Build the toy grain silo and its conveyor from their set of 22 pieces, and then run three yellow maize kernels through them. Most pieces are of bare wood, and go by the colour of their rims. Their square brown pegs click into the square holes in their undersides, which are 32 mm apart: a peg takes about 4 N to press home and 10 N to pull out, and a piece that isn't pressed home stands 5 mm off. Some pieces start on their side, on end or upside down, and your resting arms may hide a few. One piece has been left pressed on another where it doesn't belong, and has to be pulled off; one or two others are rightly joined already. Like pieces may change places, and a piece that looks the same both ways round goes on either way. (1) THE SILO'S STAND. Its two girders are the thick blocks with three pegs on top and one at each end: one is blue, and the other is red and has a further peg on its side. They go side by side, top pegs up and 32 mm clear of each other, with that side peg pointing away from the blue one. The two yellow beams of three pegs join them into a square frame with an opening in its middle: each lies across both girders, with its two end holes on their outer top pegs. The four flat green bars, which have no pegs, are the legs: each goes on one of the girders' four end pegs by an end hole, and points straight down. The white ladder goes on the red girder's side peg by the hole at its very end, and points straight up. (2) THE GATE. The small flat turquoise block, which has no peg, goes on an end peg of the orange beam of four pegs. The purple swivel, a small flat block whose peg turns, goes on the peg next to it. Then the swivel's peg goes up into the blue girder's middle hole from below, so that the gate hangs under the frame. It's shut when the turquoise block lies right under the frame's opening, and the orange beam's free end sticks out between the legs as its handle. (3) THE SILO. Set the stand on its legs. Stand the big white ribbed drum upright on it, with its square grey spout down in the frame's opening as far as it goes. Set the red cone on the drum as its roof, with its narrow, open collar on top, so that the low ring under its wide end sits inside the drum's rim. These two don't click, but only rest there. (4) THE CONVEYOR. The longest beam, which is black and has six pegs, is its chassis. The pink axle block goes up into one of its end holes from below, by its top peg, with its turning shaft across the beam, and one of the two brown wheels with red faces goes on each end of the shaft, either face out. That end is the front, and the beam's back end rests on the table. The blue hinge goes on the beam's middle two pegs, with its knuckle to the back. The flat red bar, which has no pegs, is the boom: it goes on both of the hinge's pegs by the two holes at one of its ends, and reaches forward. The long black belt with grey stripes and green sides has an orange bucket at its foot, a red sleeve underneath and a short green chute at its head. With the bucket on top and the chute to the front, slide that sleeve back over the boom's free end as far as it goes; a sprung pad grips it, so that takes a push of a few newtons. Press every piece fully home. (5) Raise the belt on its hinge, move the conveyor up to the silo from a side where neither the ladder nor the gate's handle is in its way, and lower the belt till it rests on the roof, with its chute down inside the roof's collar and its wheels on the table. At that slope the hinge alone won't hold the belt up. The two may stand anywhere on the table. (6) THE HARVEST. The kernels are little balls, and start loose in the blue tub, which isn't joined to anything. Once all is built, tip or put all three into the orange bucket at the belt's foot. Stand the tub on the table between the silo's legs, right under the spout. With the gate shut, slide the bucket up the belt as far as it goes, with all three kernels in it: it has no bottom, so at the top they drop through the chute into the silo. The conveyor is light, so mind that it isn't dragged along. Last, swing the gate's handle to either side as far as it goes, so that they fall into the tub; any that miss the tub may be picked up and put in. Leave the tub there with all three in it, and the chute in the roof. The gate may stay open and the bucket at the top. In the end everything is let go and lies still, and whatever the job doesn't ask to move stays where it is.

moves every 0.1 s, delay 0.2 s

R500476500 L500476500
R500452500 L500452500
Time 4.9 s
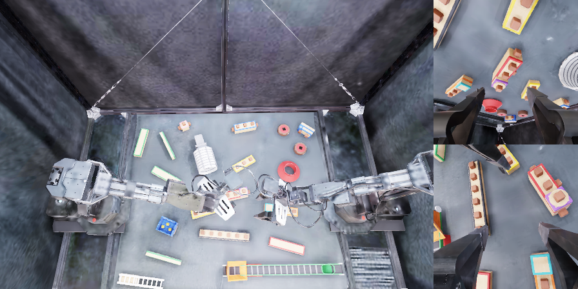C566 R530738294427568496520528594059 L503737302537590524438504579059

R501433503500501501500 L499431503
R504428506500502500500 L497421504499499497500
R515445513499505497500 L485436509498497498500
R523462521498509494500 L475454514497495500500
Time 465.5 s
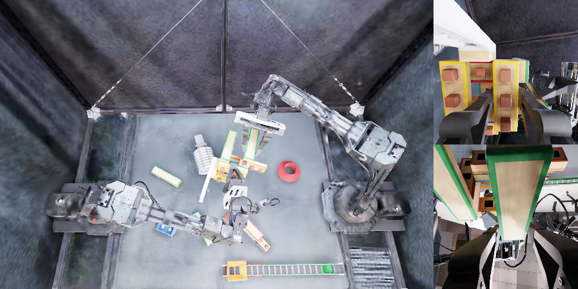C566 R523694327474572435596510472030 L508705320501526596516405526031

R496506497
R497503498
R498503499
R498502499
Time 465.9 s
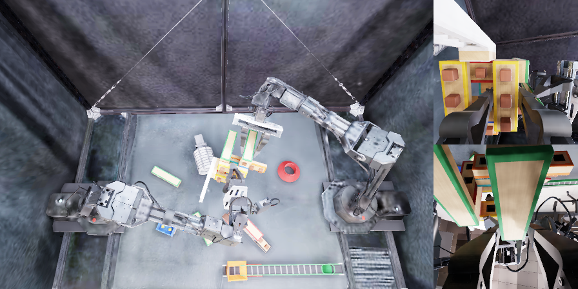C566 R522696327474571435596510472030 L508705320501526596516405526031

R498501499
R498501499
R498501499
R498500499
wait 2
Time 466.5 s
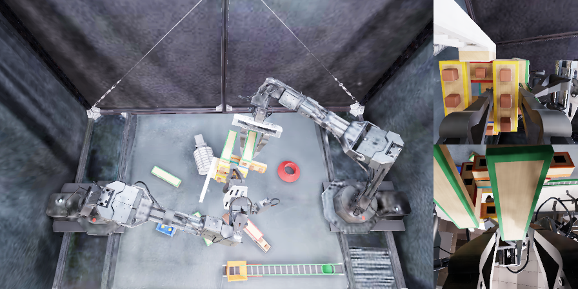C566 R521697326474571435596509472030 L508705320501526596516405526031

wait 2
R499501499500501500490
R499504497
R499503498
R501502498
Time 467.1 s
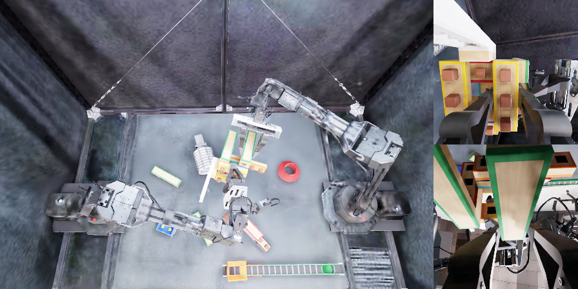C566 R521697326474571434596509472030 L508705320501526596516405526031

R502501499
hold
hold
R502500499
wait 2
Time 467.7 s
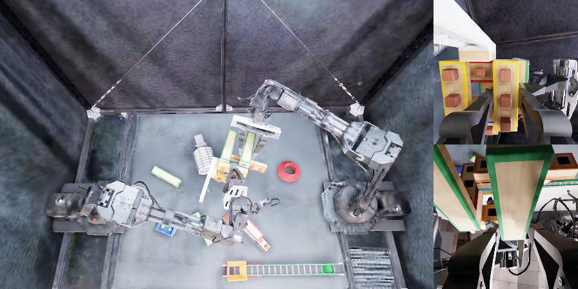C566 R521698326474571434596509472030 L508705320501526596516405526031

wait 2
R500500499
R501501499
R500502499
R500502499
R499501499
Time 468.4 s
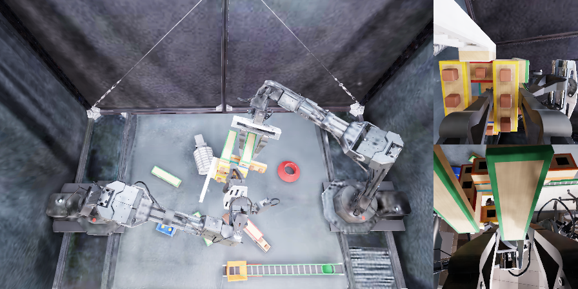C566 R521699326474571434595509472030 L508705320501526596516405526031

R499502499
R499502499
R500503499
R500502499
